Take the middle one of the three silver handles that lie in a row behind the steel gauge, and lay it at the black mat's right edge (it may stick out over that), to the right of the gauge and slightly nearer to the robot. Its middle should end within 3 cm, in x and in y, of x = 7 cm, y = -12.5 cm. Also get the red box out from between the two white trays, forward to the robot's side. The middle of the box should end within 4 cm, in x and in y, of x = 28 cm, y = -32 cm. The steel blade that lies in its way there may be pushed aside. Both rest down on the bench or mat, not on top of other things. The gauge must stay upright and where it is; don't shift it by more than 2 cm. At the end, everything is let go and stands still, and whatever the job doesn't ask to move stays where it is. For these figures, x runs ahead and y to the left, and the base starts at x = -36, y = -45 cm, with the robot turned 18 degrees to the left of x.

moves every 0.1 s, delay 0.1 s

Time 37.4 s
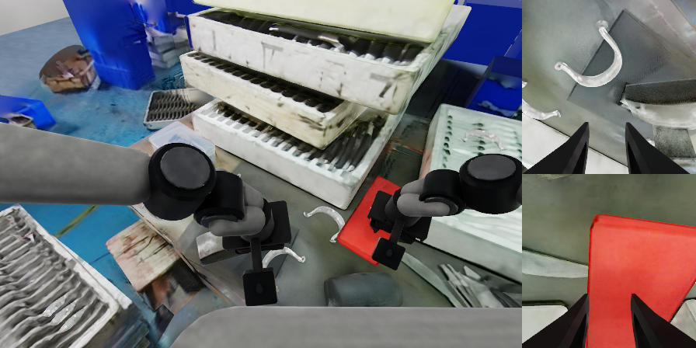C545 R568624326507599514415499552034e617525263 L502606312513596524401514495029e423512272

R502501498
R502501498
R502500499
hold
hold
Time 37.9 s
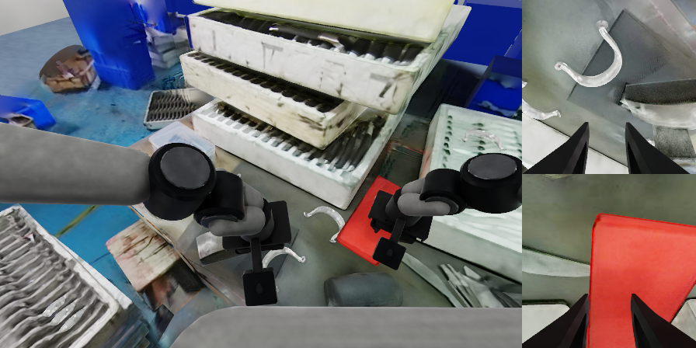C545 R568623326508599514415500552034e617525262 L502606312513596524401514495029e423512272

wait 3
R503488496e500490493
R507459488498500500500e499468476
R509435481e496454459
R507442486502501500500e495462460
